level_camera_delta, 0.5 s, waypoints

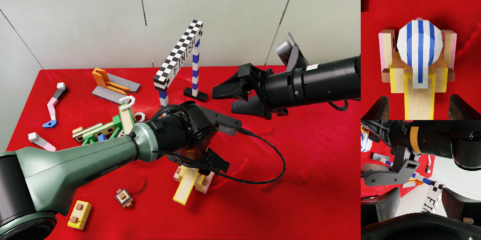R 76 381 276, -78 57 24, -60 -79 -7, 62. L 7 571 224, 0 100 2, 91 1 -42, 48. Camera 693, -3 85 52, 100 4 0

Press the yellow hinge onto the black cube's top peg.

R500500500500500500501 L461495478503557522508
